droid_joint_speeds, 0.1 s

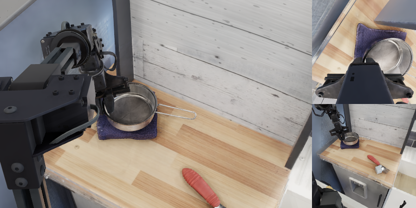R joints 33 21 9 -6 57 -6, 303 177 56, 7 -9 -99, 65 -75 12, 6. Camera -20 -120 606, 53 32 -78, 52 -86 0

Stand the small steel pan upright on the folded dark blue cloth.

[0.03, 0.07, 0.02, 0.01, -0.09, 0.04, 1.00]
